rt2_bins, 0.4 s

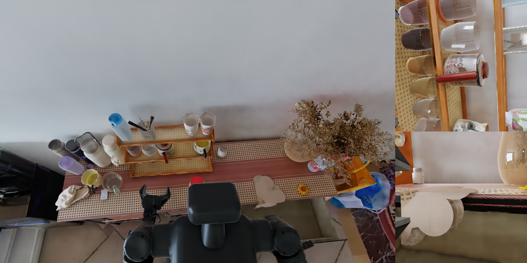R 66 -394 240, 97 19 -17, -17 -3 -99, 59. L 250 237 409, 95 -12 -29, -13 -99 -2, 107. Camera 6 55 1490, 44 -3 -90, -4 -100 1

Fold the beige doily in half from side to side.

0 136 130 137 124 151 126 135 128 128 128 128 128 128 0
